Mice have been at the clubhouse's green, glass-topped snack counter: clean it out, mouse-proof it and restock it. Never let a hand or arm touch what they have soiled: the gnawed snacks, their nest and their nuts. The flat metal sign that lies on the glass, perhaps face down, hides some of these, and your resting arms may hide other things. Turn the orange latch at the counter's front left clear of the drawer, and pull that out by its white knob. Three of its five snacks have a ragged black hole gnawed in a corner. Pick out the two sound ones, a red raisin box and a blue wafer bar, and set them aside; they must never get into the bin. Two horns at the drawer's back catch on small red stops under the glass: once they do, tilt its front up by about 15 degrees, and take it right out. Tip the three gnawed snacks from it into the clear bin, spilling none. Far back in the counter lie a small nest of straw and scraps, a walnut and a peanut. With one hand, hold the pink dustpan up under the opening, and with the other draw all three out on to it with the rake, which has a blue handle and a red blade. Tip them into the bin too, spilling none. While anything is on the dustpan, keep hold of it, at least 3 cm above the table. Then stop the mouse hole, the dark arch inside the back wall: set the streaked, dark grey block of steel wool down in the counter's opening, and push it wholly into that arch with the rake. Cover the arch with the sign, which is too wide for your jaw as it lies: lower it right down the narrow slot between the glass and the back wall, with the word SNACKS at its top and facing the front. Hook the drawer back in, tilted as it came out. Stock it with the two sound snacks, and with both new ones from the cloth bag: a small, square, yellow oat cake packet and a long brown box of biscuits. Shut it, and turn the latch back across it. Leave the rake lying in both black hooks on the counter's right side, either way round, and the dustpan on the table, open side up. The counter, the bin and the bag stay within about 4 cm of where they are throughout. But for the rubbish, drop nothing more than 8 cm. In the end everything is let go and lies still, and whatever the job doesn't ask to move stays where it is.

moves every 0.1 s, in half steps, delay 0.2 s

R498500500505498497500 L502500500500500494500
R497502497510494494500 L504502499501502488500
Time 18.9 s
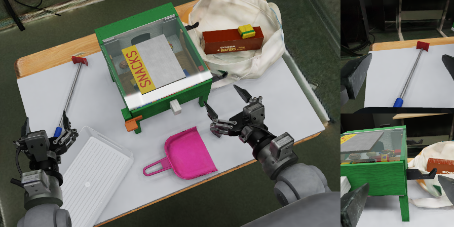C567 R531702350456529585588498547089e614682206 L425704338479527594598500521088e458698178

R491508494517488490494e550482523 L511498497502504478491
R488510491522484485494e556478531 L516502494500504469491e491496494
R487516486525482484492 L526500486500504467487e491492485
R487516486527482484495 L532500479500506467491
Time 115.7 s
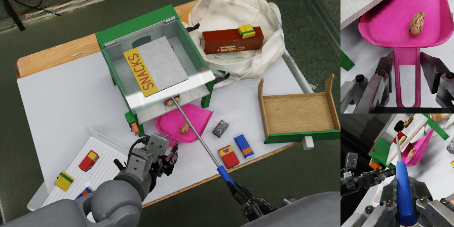C567 R537710294437519576563570534016e632639187 L504724325535568565591493458034e398654234

R510502486e486488482
R510502484e483486479
R512504485
R509502490
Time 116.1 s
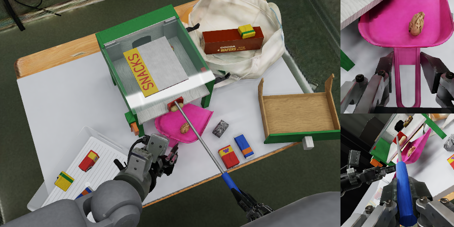C567 R539710290437519576563570534016e631635185 L504724325535568565591493458034e398654234

R508502492
R509502490
R509502488e490490489
R506500491e488494489
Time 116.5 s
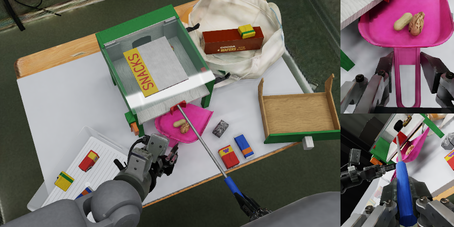C567 R540710288437520576563570534016e630633184 L504724325535568565591493458034e398654234

R505502495
R503500497
hold
hold
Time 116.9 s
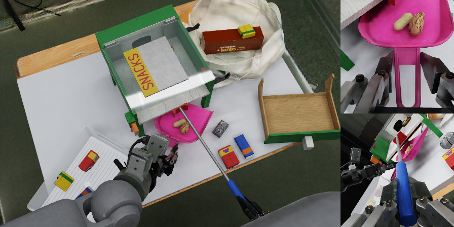C567 R541711287438520576563570533016e629632182 L504724325535568565591493458034e398654234

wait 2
R500490500 L504500501502498500490
R500480498500500502490 L508500502
R497466497499506504490 L521500499500498500490
R493456496499512504490 L524500502
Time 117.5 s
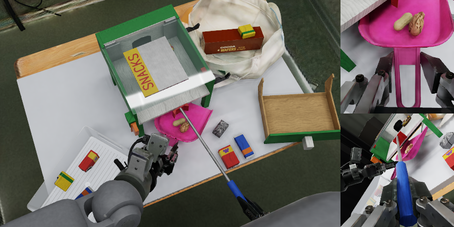C567 R541709286438520576563571533016e628630181 L505724325534567566591494459034e399655235

R484466521500514502490 L528500503500498500490
R480480546500512502490 L523502506500496500490
R479486567501506502490 L520502501
R477490573e519562530 L510502501
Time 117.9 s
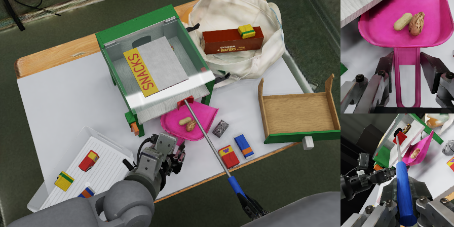C567 R540703290444520581565571527016e626630180 L510724326532567567592494461034e402658238

R481490565e529558539 L504500501
R472490561
R469494564
R470490567
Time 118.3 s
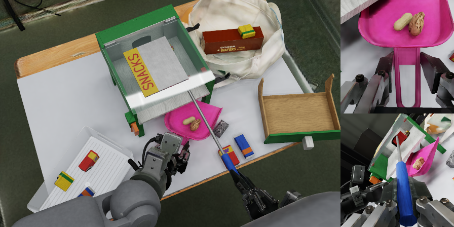C567 R536703303445520581565571526016e628641184 L511724326532567567592494462034e403659240

R470490569e509572546
R469490571e507574551
R465490565
R467492566
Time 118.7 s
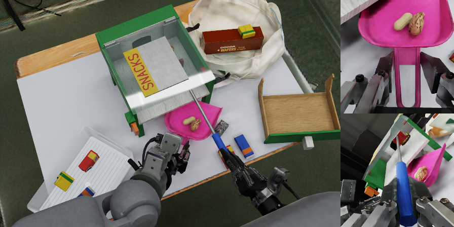C567 R531703317445520581565571526016e627655191 L511724326532567567592494462034e403660240

R466494568
R470494560
R473492555
R474496553e489552551
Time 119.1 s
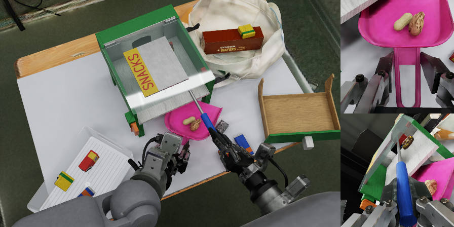C567 R525702329445519581565571527016e625668199 L511724326532567567592494462034e403660240

R479496542e495538544
R483496527
R491502512
R494506507
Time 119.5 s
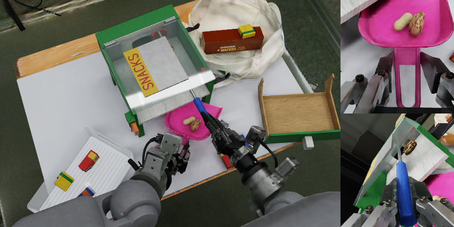C567 R521702338445519581564572527016e623676206 L511724326532567567592494462034e403659240

R497518503 Le502496509
R500528502 Le502496509
R500538502
R498540500
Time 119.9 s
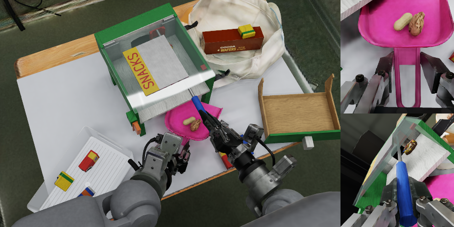C567 R521704338444518581564572528016e622677207 L511724326532567567592494462034e403659240

R497526497
R499516496e508500510
R503506486e514488502
R507504473
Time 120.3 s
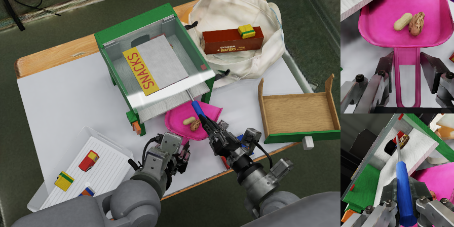C567 R521710338445519581564572527016e622677207 L511724326532567567592494462034e403659240

R512502460
R516500455
R516502453
R518502455
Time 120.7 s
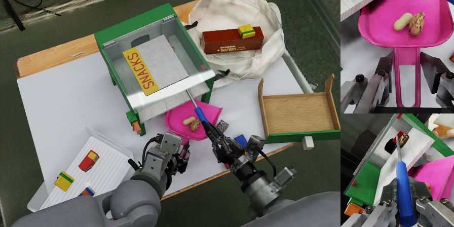C567 R524710332445518581564572527016e625672204 L511724326532567567592494462034e403659240

R520502454
R520500454
R521502450
R522502448
